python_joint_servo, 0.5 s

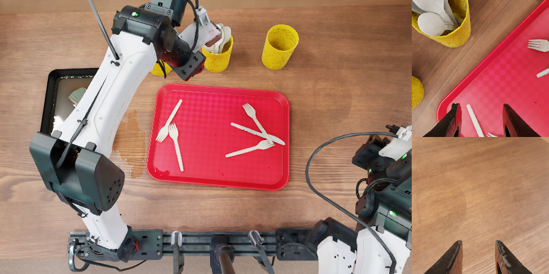R joints -31 37 22 -16 -4 -2, 232 -378 162, 76 -40 -51, -47 -88 -1, 26. L joints -20 113 110 -64 12 28, 422 54 202, 28 -34 -90, -77 -64 1, 35. Camera 55 30 790, 29 0 -96, -2 -100 -1
right.servo_j([-0.540, 0.651, 0.378, -0.272, -0.066, -0.039])
right.gripper.move(0.026)
left.servo_j([-0.356, 1.970, 1.913, -1.114, 0.213, 0.481])
left.gripper.move(0.035)

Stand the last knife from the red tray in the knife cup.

right.servo_j([-0.540, 0.651, 0.377, -0.270, -0.062, -0.037])
left.servo_j([-0.548, 2.156, 2.112, -1.310, 0.191, 0.737])
